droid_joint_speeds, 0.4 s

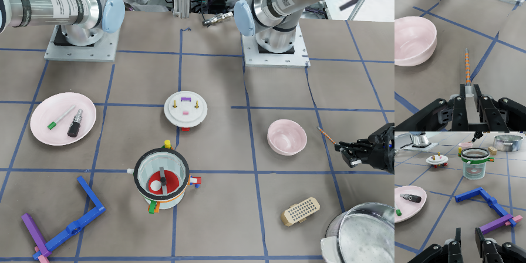R joints 58 -33 38 -46 -59 -156, 683 -484 151, -27 79 -55, 95 32 -2, 24. L joints -60 -129 -83 -103 89 -182, 487 496 53, -59 -38 -72, -54 84 0, 16. Camera 876 14 801, -50 5 -86, 1 100 5

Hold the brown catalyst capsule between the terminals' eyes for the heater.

[-0.28, 0.32, 0.06, -0.11, 0.18, -0.17, 0.73, 0.00, 0.00, 0.00, 0.00, 0.00, 0.00, 1.00]
